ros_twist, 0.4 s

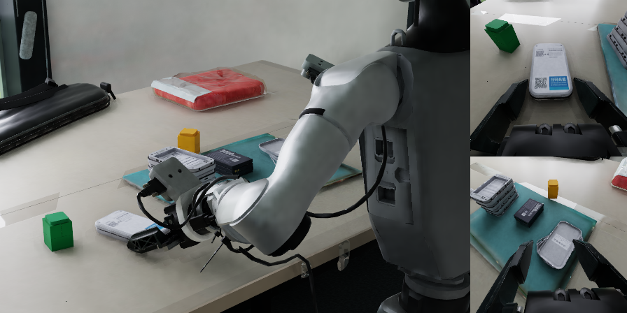R 334 -103 70, 63 48 -61, 59 -81 -2, 63. L 269 245 9, 84 21 -50, 26 -97 2, 72. Camera -626 849 550, 71 -60 -37, -65 -76 0

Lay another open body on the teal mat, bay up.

right_twist: {linear: {x: 0.000, y: 0.000, z: 0.000}, angular: {x: 0.00, y: 0.00, z: 0.00}}
right_gripper: {position: 0.063}
left_twist: {linear: {x: 0.000, y: -0.003, z: 0.002}, angular: {x: 0.00, y: 0.00, z: 0.00}}
left_gripper: {position: 0.073}
